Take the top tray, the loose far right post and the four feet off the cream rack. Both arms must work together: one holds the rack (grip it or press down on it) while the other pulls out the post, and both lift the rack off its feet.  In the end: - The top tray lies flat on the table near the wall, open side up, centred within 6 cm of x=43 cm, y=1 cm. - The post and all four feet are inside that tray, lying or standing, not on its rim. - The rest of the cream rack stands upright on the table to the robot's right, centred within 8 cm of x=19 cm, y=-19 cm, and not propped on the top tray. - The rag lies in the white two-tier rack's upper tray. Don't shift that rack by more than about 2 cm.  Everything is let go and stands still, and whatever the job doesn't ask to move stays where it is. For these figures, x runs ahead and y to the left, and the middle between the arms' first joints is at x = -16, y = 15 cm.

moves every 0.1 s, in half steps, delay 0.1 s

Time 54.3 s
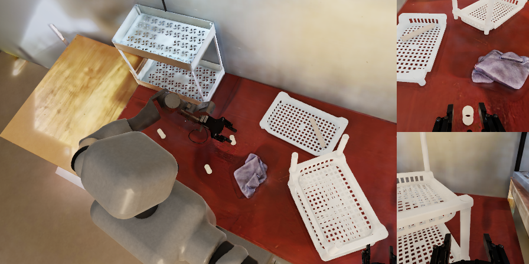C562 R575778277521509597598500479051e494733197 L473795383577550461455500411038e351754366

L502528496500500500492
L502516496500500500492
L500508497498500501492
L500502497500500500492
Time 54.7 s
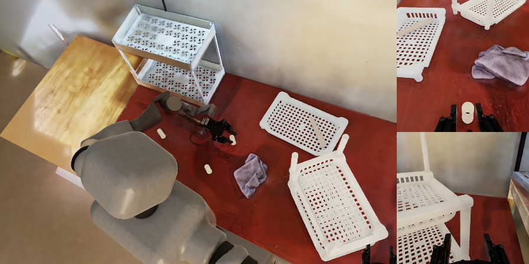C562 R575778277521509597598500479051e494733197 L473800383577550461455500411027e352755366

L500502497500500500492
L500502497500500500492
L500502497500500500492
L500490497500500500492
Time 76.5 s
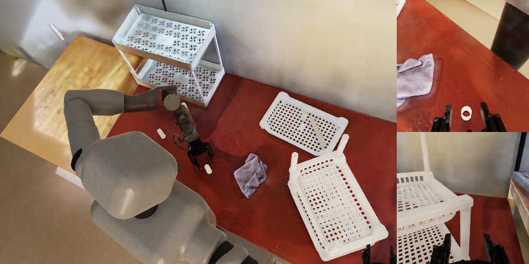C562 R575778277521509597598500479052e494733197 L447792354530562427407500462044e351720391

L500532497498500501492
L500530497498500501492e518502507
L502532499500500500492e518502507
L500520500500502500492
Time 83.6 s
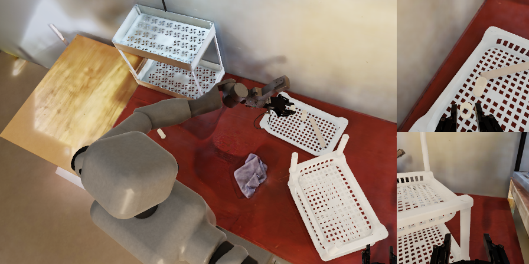C562 R575778277521509597598500479052e494733197 L533799409579562500501499400037e404742383

L498474504500500500506
L499464506
L499464506
L501464504
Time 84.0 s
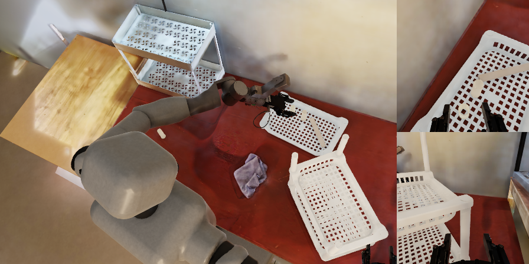C562 R575778277521509597598500479052e494733197 L533795408578562500500499400051e403741384

L502464506
L502468506
L500482507
L499492506
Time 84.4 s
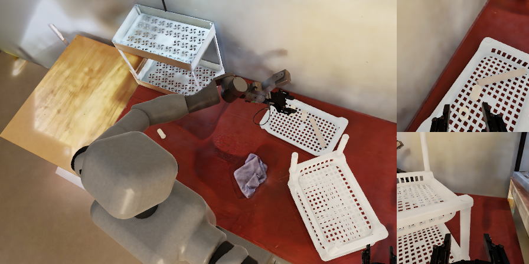C562 R575778277521509597598500479052e494733197 L533789408579562500500499400051e403740385

L498496504
L498496504
L499498506
L499498506
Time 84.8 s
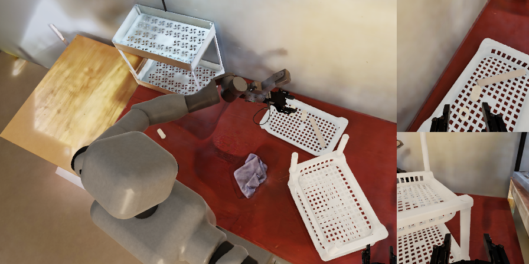C562 R575778277521509597598500479052e494733197 L533789408579562500500499400051e402740385

L499498506
L500496503
L500496503
L500496503
L499498506
L499498506
L498498504
L500498503
L500498503
L496496508503498500500e494500502
L484492519508498497500e480496510
L468488531514496495500e457490519
L448488541518496494500e437484526
L433484540521496495500e421478528
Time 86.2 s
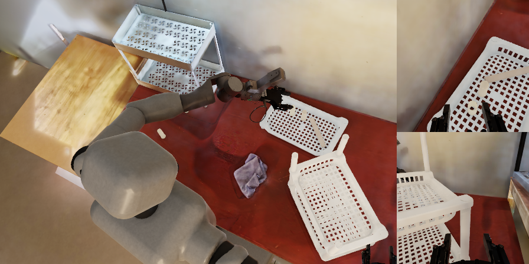C562 R575778277521509597598500479052e494733197 L529787413580559506503506400051e396739387

L413486540521494495500e406470527
L396490527518494494500e393464524
L380498516515492494500e383456517
L368504503509488496500e380450506
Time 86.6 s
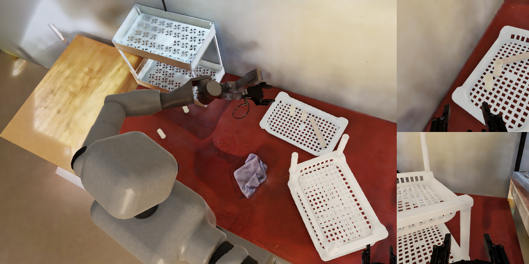C562 R575778277521509597598500479052e494733197 L511784420583553517509519402051e377732392

L358508490503484498500e379446495
L354506481498482497500e383444482
L354506474490478497500e388442473
L357506472489474498500e397444465
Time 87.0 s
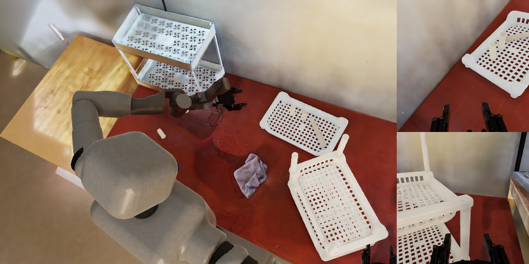C562 R575778277521509597598500479052e494733197 L482784419582550529522519404051e354722391

L369500468486474498500e410448459
L385498468486474498500e425454459
L407496475489476498500e441462461
L432496478489482498500e459472471
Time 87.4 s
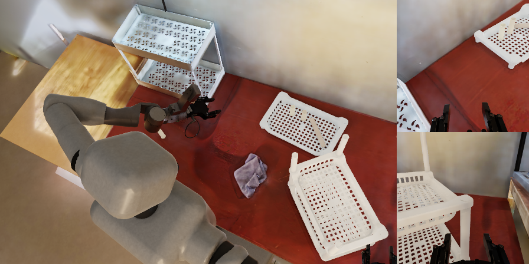C562 R575778277521509597598500479052e494733197 L457784413576552540541510409051e337713384

L459496485492488499500e476482481
L484498495e490494493
hold
hold
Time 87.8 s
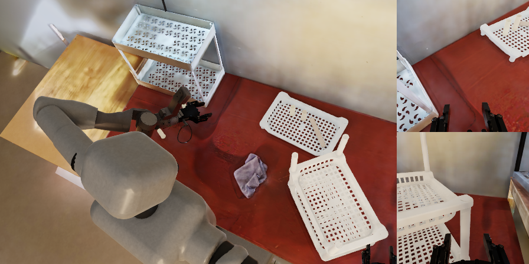C562 R575778277521509597598500479052e494733197 L450784411573553542547505412051e332709380

hold
hold
L472504526499486498500e492494493
L404516576494456495500e475482476
L339530609492432496500e464472465
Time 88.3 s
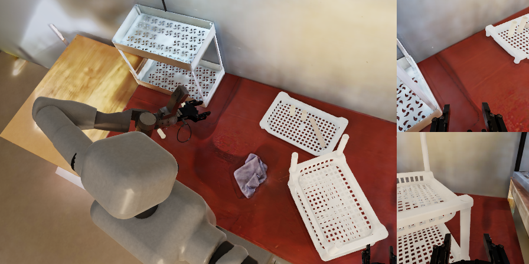C562 R575778277521509597598500479052e494733197 L446784415571552548555503416051e331708379

L347530589494442499500e469476468
L425516536498474501500e485488484
L482506506
hold
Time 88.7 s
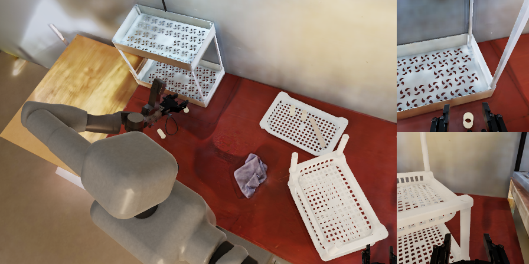C562 R575778277521509597598500479052e494733197 L423788429553553566578500437051e326705374

L502502496
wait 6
L500512500500500500495
L499524498500500500495
L497532500498500501492
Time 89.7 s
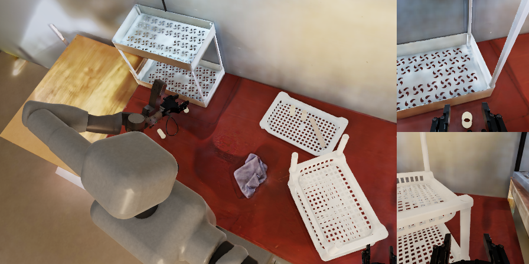C562 R575778277521509597598500479052e494733197 L424789429554552566578500437048e327706375

L497534500498500501492
L499532498500500500492
L498532497500500500492
L497532500498500501492
